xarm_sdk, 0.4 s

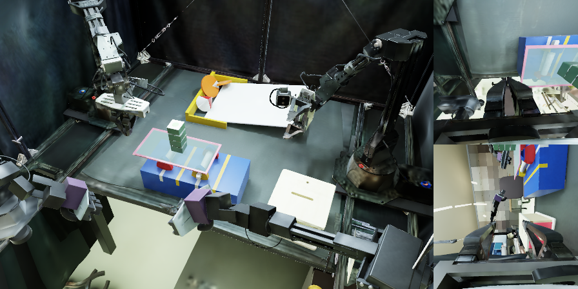R -49 -204 185, -94 34 -1, 0 -2 -100, 62. L -219 238 164, -2 -2 -100, 5 -100 2, 0. Camera -799 -279 800, 68 27 -68, 37 -93 0
right.set_servo_cartesian([-49.2, -204.2, 185.1, -90.4, 0.8, 70.3])
right.set_gripper_position(845)
left.set_servo_cartesian([-219.2, 237.8, 164.0, 179.1, 1.3, 2.8])
left.set_gripper_position(0)

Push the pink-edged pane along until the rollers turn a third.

right.set_servo_cartesian([-49.1, -204.2, 185.1, -90.4, 0.8, 70.2])
right.set_gripper_position(849)
left.set_servo_cartesian([-213.4, 217.0, 139.9, 179.7, 0.7, 2.7])
